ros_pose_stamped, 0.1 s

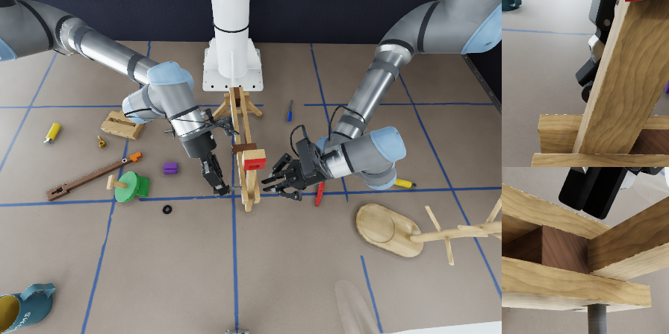R 620 -36 152, 65 35 -67, 71 3 70, 19. L 613 91 145, 6 -79 -61, -100 -8 1, 20. Camera 807 5 703, -41 7 -91, 6 100 5
right_pose: {position: {x: 0.6205, y: -0.0356, z: 0.1521}, orientation: {x: 0.586, y: 0.702, z: 0.375, w: 0.151}}
right_gripper: {position: 0.0188}
left_pose: {position: {x: 0.6126, y: 0.0905, z: 0.1448}, orientation: {x: 0.660, y: -0.606, z: 0.325, w: 0.302}}
left_gripper: {position: 0.0202}

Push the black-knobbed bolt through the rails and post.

right_pose: {position: {x: 0.6226, y: -0.0386, z: 0.1502}, orientation: {x: 0.588, y: 0.699, z: 0.380, w: 0.146}}
right_gripper: {position: 0.0003}
left_pose: {position: {x: 0.6164, y: 0.0829, z: 0.1459}, orientation: {x: 0.652, y: -0.613, z: 0.326, w: 0.304}}
left_gripper: {position: 0.0200}
